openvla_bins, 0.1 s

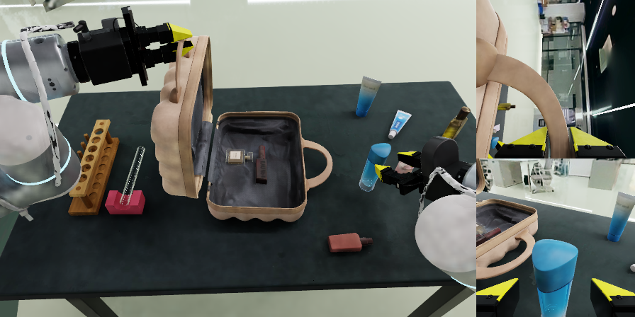R 331 13 740, -40 -24 89, 88 -38 29, 59. L -94 -207 604, 94 -27 23, 0 -64 -77, 14. Camera 699, -3 -65 -76

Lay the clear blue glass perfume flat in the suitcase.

128 130 133 128 129 127 180 128 128 128 128 128 128 0
